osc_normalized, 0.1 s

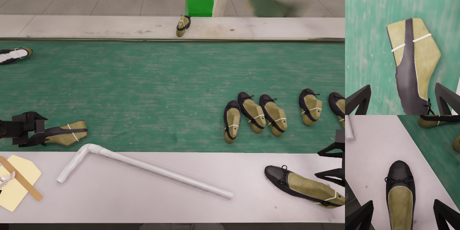R 314 -378 183, 22 43 -88, 84 -54 -5, 73. L 485 563 76, 46 -27 -84, -89 -12 -44, 77. Base. Head 0 57. Camera 161 62 674, 55 -1 -84, 0 -100 1

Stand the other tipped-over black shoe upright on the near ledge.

[0.000, 0.000, 0.000, 0.000, 0.000, 0.000, -0.64, -0.020, 0.077, -0.070, 0.076, 0.085, 0.053, -0.71, 0.000, 0.000, 0.000, 0.000, 0.000]
